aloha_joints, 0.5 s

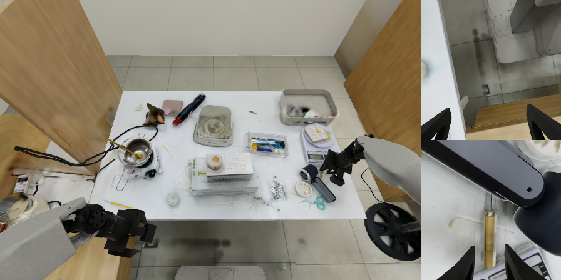R joints -29 -56 57 70 53 46 38, 526 -439 32, 3 18 -98, 45 88 18, 30. L joints -27 73 -16 -127 -8 22 55, 251 268 171, -6 -34 -94, -99 16 1, 74. Torso joints -158. Base. Head 0 58. Camera 160 59 856, 53 0 -85, -1 -100 0
[-0.474, 1.272, -0.283, -2.219, -0.142, 0.376, 0.957, 0.83, -0.505, -0.977, 0.993, 1.218, 0.932, 0.806, 0.669, 0.33, -0.158, 0.000, 0.000, 0.000, 0.000, 1.009]

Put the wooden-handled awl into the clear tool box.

[-0.474, 1.272, -0.283, -2.219, -0.142, 0.376, 0.957, 0.83, -0.550, -0.970, 1.074, 1.188, 0.932, 0.783, 0.623, 0.33, -0.158, 0.000, 0.000, 0.000, 0.000, 1.009]
